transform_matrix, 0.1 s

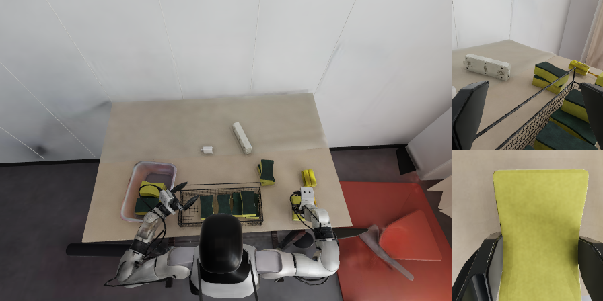R 250 -315 60, 40 1 -92, 0 -100 -2, 51. L 259 146 208, 67 -74 4, -74 -67 10, 69. Camera -82 -21 1110, 50 3 -86, 3 -100 -2
right matrix: 0.916 -0.003 0.401 0.250 -0.010 -1.000 0.014 -0.315 0.401 -0.016 -0.916 0.060; gripper: 0.051
left matrix: 0.048 -0.740 0.671 0.259 0.093 -0.666 -0.740 0.146 0.994 0.098 0.037 0.208; gripper: 0.069

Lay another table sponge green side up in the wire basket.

right matrix: 0.861 0.009 0.508 0.263 -0.028 -0.998 0.064 -0.302 0.507 -0.069 -0.859 0.077; gripper: 0.035
left matrix: 0.064 -0.742 0.667 0.259 0.159 -0.653 -0.741 0.114 0.985 0.154 0.076 0.202; gripper: 0.068
